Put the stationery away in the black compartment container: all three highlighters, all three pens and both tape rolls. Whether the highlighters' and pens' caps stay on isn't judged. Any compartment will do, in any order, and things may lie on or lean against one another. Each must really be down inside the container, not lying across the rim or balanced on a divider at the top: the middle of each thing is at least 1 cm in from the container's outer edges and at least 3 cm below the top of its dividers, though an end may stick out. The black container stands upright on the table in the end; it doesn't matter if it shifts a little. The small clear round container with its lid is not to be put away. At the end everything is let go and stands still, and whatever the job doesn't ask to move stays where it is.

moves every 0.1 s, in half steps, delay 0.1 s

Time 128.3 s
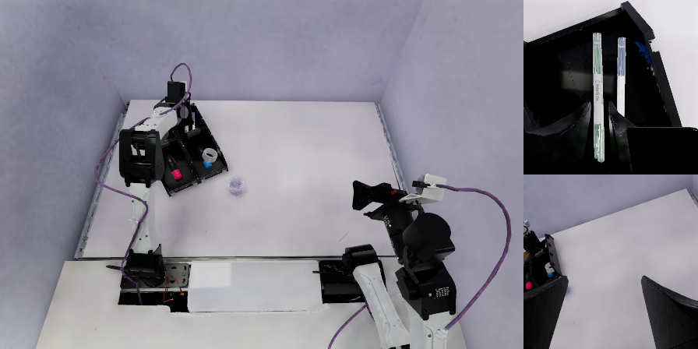C559 R570648337492507599592538505083 L425723446491572569599500513020

L512484511507506500500
L512484511507504500500
L508486509504504499500
L506490506
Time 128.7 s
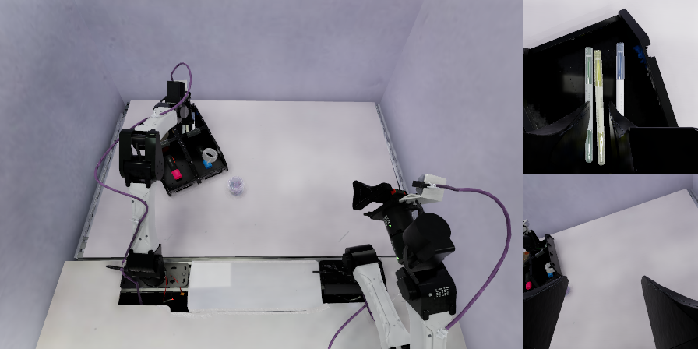C559 R570648337492507599592538505083 L425723447491570570599500512020

L504492502
L504492502
L502492503
L502492503
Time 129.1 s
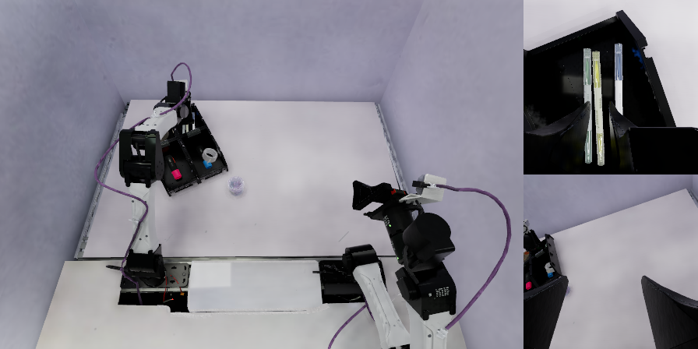C559 R570648337492507599592538505083 L426722448492570571599500511020

L501494502
hold
L501504494
L501504494
